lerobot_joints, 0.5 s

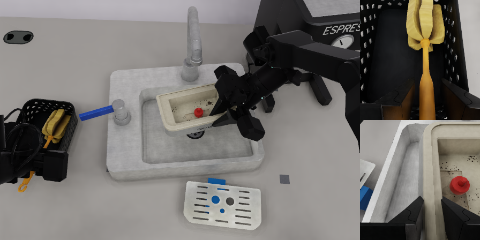R joints 18 133 96 -55 -44 -87, 368 -72 105, -23 66 -72, 96 29 -4, 21. L joints 5 83 18 12 9 8, 282 334 54, 56 -7 -82, -10 -99 1, 31. Camera -4 -6 710, 52 2 -85, 4 -100 0
{"right_j1.pos": 18.0, "right_j2.pos": 133.1, "right_j3.pos": 96.3, "right_j4.pos": -54.8, "right_j5.pos": -44.4, "right_j6.pos": -86.8, "right_grip.pos": 26, "left_j1.pos": 4.9, "left_j2.pos": 83.0, "left_j3.pos": 18.2, "left_j4.pos": 11.9, "left_j5.pos": 9.2, "left_j6.pos": 8.5, "left_grip.pos": 38}

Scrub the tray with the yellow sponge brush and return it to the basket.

{"right_j1.pos": 18.0, "right_j2.pos": 133.1, "right_j3.pos": 96.3, "right_j4.pos": -54.8, "right_j5.pos": -44.4, "right_j6.pos": -86.8, "right_grip.pos": 0, "left_j1.pos": 4.9, "left_j2.pos": 83.0, "left_j3.pos": 18.2, "left_j4.pos": 11.9, "left_j5.pos": 9.2, "left_j6.pos": 8.5, "left_grip.pos": 5}
